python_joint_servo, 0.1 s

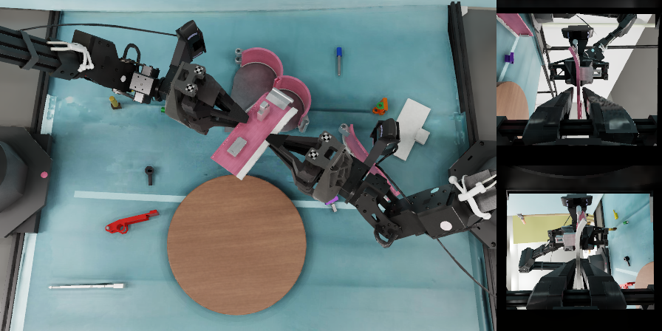R joints 18 8 43 63 -63 56, 34 -26 192, 58 81 -10, -7 -8 -99, 6. L joints 30 13 44 52 -75 -116, 71 25 185, -35 -93 9, 4 8 100, 13. Camera -184 37 815, 27 -3 -96, 2 -100 4
right.servo_j([0.316, 0.143, 0.747, 1.107, -1.092, 0.973])
right.gripper.move(0.006)
left.servo_j([0.524, 0.232, 0.768, 0.913, -1.307, -2.019])
left.gripper.move(0.013)

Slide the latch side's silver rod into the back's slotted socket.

right.gripper.move(0.000)
left.servo_j([0.509, 0.236, 0.760, 0.912, -1.302, -2.024])
left.gripper.move(0.012)
